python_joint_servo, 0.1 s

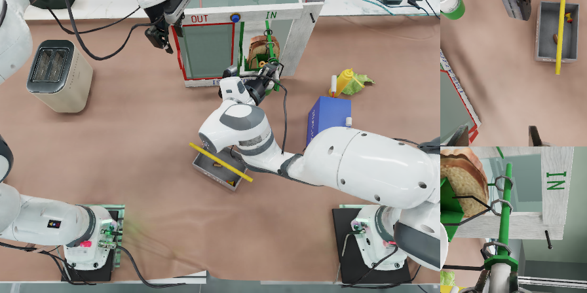R joints -73 -27 134 -110 -60 99 40, 456 -131 336, 78 -59 -20, 13 -16 98, 18. L joints -8 6 -25 -90 -8 97 84, 477 170 434, -8 -16 -98, -90 44 0, 55. Camera -50 34 1037, 33 1 -94, -1 -100 -1
right.servo_j([-1.279, -0.473, 2.343, -1.915, -1.049, 1.727, 0.694])
right.gripper.move(0.018)
left.servo_j([-0.140, 0.097, -0.441, -1.572, -0.134, 1.697, 1.468])
left.gripper.move(0.055)

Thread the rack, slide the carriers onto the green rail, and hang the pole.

right.servo_j([-1.285, -0.454, 2.342, -1.917, -1.048, 1.751, 0.658])
right.gripper.move(0.000)
